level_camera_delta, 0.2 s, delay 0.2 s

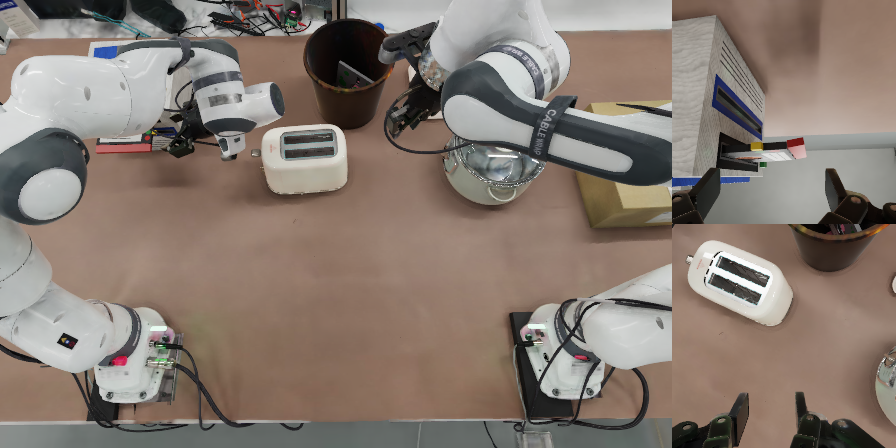R 133 679 457, -20 98 6, 84 14 52, 41. L -434 867 569, -87 49 8, -9 0 -100, 83. Camera 1061, -1 94 35, 100 1 0

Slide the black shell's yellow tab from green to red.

R500500500500500500499 L474516500501513505499
